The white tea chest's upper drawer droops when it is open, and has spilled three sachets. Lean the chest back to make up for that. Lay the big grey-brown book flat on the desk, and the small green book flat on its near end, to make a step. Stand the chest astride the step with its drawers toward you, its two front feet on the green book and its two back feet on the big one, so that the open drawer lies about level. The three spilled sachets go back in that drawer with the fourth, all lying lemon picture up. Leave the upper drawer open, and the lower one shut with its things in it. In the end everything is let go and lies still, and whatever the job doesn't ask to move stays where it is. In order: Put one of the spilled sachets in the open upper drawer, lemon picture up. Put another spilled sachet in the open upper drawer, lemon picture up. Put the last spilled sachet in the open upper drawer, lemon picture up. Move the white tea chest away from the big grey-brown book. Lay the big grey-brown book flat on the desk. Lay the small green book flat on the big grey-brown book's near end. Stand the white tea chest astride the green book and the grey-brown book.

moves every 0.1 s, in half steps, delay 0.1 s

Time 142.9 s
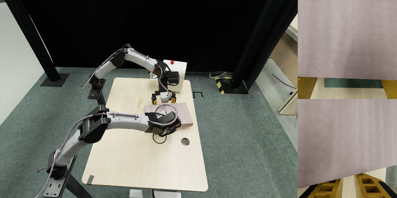C546 R533700383536576553586450513014 L526701425507588453401499483093

R489498531504494500500 L500486476494500501500
R489500531504494500500 L498486476494500501500
R488500529504494502500 L498486478494500501500
R486500527504494504500 L496488480492502501500
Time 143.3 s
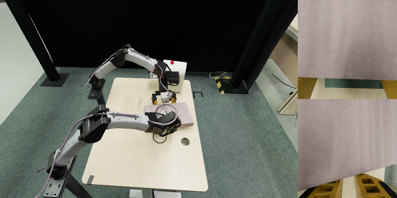C546 R533700383538576552585449512014 L526701425507588454402499482093

R484498529506492503500 L496488478492502501500
R484498527506492503500 L496490478492502499500
R482498528506492503500 L496490478492502499500
R482498530506492503500 L496490476492508501500
R483496532506492503500 L496490474494512501500
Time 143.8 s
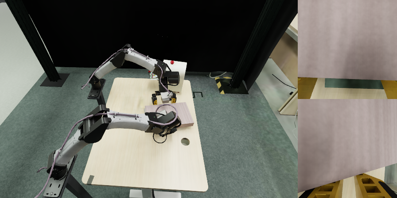C546 R534700383538577552585450512014 L526701425507588454402498481093

R483464532506492501500 L498456474492512499500
R483430532506492501500 L496424474492510497500
R473402538506490501500 L486400479492508495500
R468380543510492495500 L481394484489508493500
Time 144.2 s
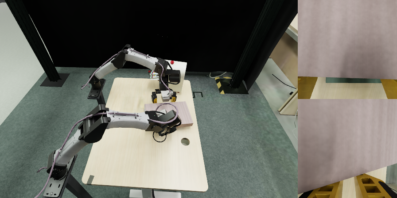C546 R532698383535579550588454512014 L525695425504589455402495482093

R445390557511492493500 L458410498489510491500
R425392567511492489500 L440412507489510487500
R425406565513490491500 L440418505487510487500
R417428567513490493500 L434434508485510489500
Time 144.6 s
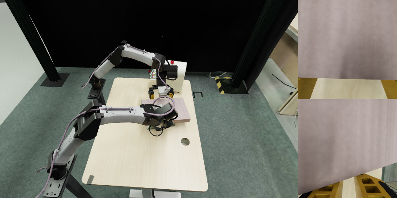C546 R526689387536579549587453513014 L518688429503590457402495482093

R409448566514492497500 L426456508485512491500
R398458569512492499500 L415466511486512495500
R398454571512492497500 L415462513483512493500
R398448569514492497500 L417456511481512492500
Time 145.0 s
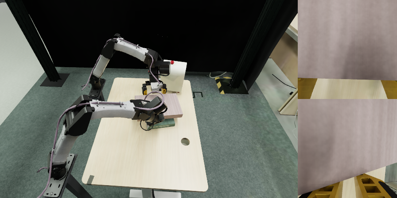C546 R514690393537580548587452512014 L507688435503591458402495483093

R399446567514492497500 L416456509481512492500
R400450569514492497500 L416460509481512492500
R402452571514494495500 L417462511481512490500
R402454571516494497500 L419464511479514490500
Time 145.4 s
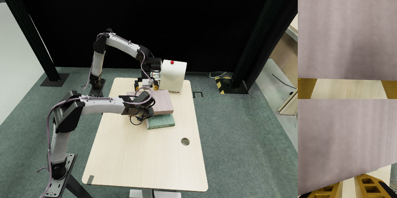C546 R501689400537580548587452512014 L494687442503591459402496483093

R404454572516494497500 L421466513479514492500
R406454574516494497500 L423468515477514492500
R408454574516494497500 L425470514477514492500
R410454580516494499500 L427470520477514492500
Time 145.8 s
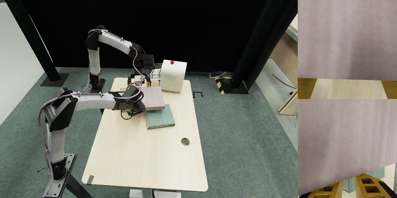C546 R489689408539580546586451512014 L483686450503592460401497485093

R415454586516494499500 L430470524475514492500
R421452587518494496500 L434472526475514492500
R427456591518496496500 L440480529475514492500
R434460594518496496500 L445486533475514490500
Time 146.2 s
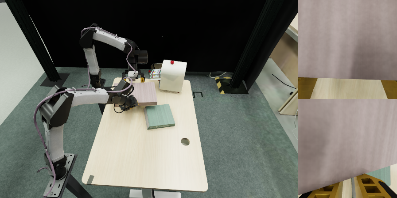C546 R479689418540579546586451511014 L473685461502592460401497488093

R444464593518496496500 L450490530475512492500
R457482586518496496500 L460504522477510490500
R468496573518496498500 L469518509477510490500
R479518556516494499500 L477542492477508492500
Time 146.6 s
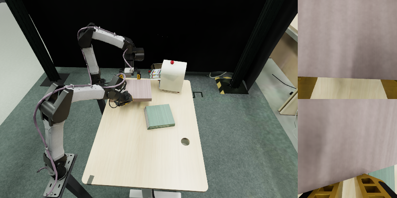C546 R472693428542578546586449509014 L468689470502591459400498490093

R486530543514492499500 L484556479477506492500
R485538531514492499500 L481560467476506496500
R478524524510490501500 L473538462474506502500
R476518524510490503500 L473530460474506504500
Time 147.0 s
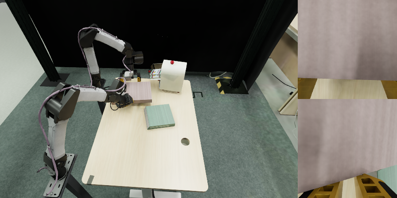C546 R472701429543578546585449507014 L468698472504591460400501492093

R482510526512490501500 L481528462476504500500
R484512525512490501500 L479532462474504502500
R482510524512490501500 L477526462474504502500
R482502524512490501500 L477520462474504502500
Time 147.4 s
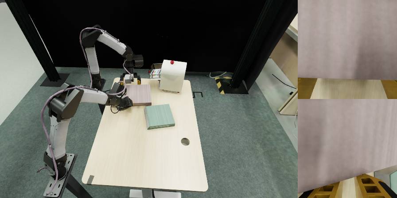C546 R472706429543577546585448507014 L468704472504591460400501492093

R482498524512490501500 L477514462474504502500
R482500524510488501500 L474514460474504502500
R482504522508488503500 L474512460474504502500
R482510520508488503500 L474512458474504502500
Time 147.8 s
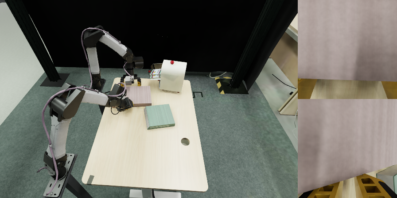C546 R472707430544576548585447506014 L468707472504592461400501492093

R480512520508490503500 L474510458472504502500
R479512518506488503500 L474504456472504502500
R479510516506488505500 L474500456472504502500
R479510516506488505500 L474498456472504502500
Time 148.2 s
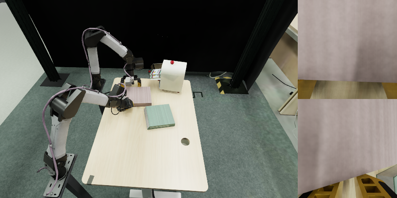C546 R472707430544575549584447506014 L468708473505592461400502492093

R479510516506488505500 L474498454472504502500
R477510516504488506500 L474496454472504502500
R477510516504488506500 L474496454472504502500
R479510516504488506500 L474496456472504502500
R479510516504488506500 L474496454472504502500
R478510506504488506500 L472496476472504502500
R480510498504488506500 L470496499472504502500
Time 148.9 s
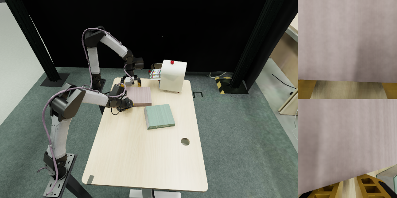C546 R472707430545575549584447505014 L468709473505592461400502492093

R481510488504488506500 L472496506472504500500
R482508475503490506500 L477496512480504500500
R488480473500492504500 L483454508488504499500
R494454472 L487412507492504499500
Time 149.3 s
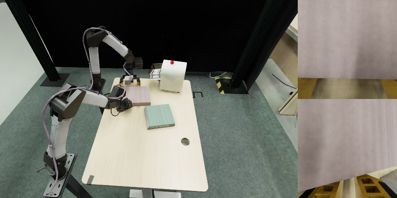C546 R470708431541574553585448507014 L465707474501587451400497492093

R502442472 L508394499496494496500
R514430477503500494500 L526398494501484494500
R524424480505504492500 L527410488502476502500
R526436480503506490500 L509442489503480506500
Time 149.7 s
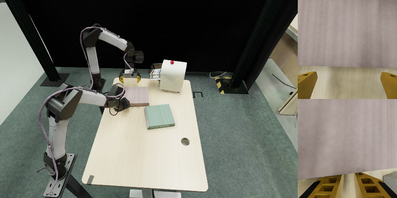C546 R467705430535577553587452511014 L469691472503586449401496488093

R532442477503506490500 L513444487503474508500
R538442477503506490500 L515438483503470512500
R542440474503506488500 L522428478503466512500
R552436469505506486500 L526426476505460514500
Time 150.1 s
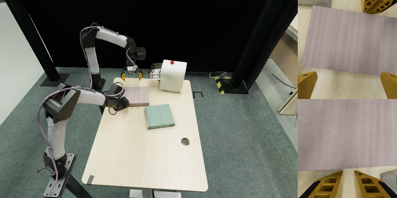C546 R466704429534578552587453513014 L473683467504586450403491477093

R561434465507506485500 L526428472503456516500
R565438460505506486500 L520442480503460516500
R578440447505506486500 L522450480506456518500
R585442437505504484500 L528454476506452522500
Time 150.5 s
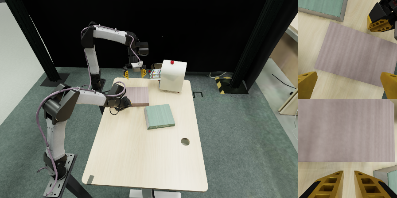C546 R471701426536576554586451513014 L480671460508587451410485459093

R594440428505504484500 L535460469506448528500
R596442422502504482500 L538472471507444530500
R592446422502502482500 L538486473507442532500
R590446424502500482500 L538492475507440532500
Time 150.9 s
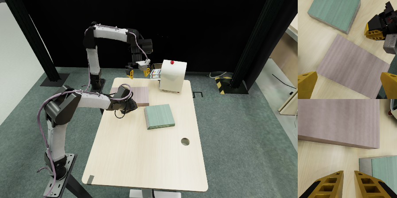C546 R483698417538575554585448512014 L488665451508587452424474440093

R590446424502498482500 L540502474509440531500
R590442424502498480500 L540508476509440529500
R592438426504498480500 L542518476511440529500
R592442426502500480500 L544526478510440527500
